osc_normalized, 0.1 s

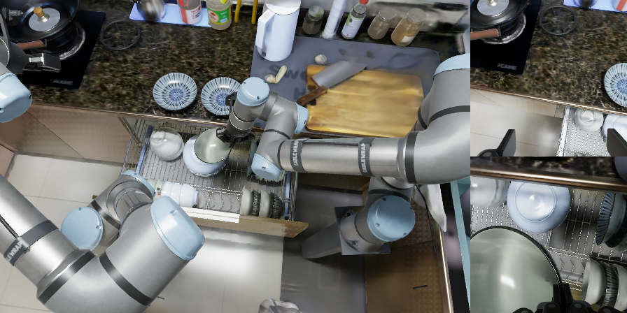R 293 9 92, -3 19 -98, 0 -98 -19, 6. L 372 489 415, 47 2 -88, 2 -100 -1, 88. Camera -141 21 1050, 37 -2 -93, -4 -100 1

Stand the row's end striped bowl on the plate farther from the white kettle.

[0.143, 0.078, 0.013, 0.028, -0.003, 0.000, 1.00, 0.000, 0.000, 0.000, 0.000, 0.000, 0.000, -1.00]
